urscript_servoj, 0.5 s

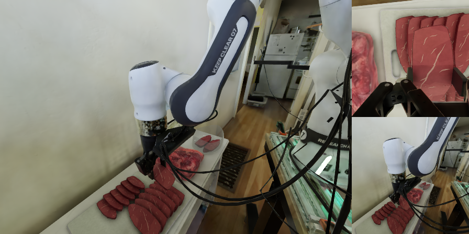R joints 18 30 7 -121 -13 147 54, 509 241 157, -2 -6 -100, 30 95 -7, 56. Camera 322 562 523, 33 -85 -41, -93 -36 1
servoj([0.3149, 0.5183, 0.1286, -2.1102, -0.2264, 2.5709, 0.9395])
rq_move(93)

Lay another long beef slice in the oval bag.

servoj([0.2354, 0.4483, 0.1599, -2.2319, -0.1772, 2.6700, 0.8537])
rq_move(133)
